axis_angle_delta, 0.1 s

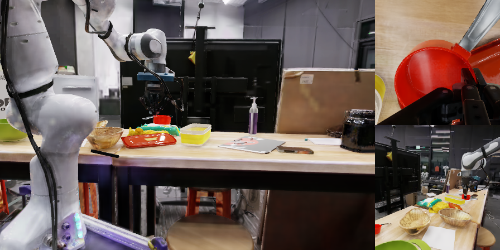R 430 -25 122, -4 0 -100, -49 87 2, 4. Camera -390 -577 229, 89 43 -14, 44 -90 2

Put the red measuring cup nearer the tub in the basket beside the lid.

position: -1.7 4.3 0.6; rotation: -0.09 0.08 0.99 7.0; gripper: 0.0
